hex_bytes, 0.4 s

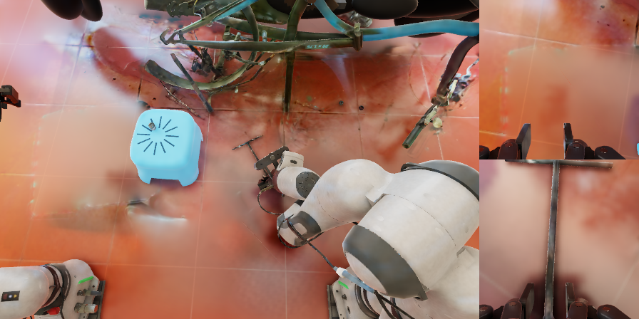R 102 1014 289, -19 92 34, 86 -1 52, 35. L -658 700 415, -2 98 21, 99 0 12, 36. Camera 1034, -1 94 33, 100 1 0

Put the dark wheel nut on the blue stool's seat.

9449B360C7BD80E8BD9B0800800800800800800988
